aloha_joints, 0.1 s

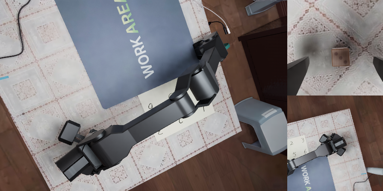R joints 9 134 117 -59 -10 -28, 503 111 61, 21 21 -95, 63 -78 -3, 86. Camera 420 -87 747, -19 19 -96, -88 39 25
[0.161, 2.340, 2.049, -1.026, -0.172, -0.494, 1.00]

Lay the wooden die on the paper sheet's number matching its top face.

[0.160, 2.351, 2.049, -1.017, -0.176, -0.508, 1.00]
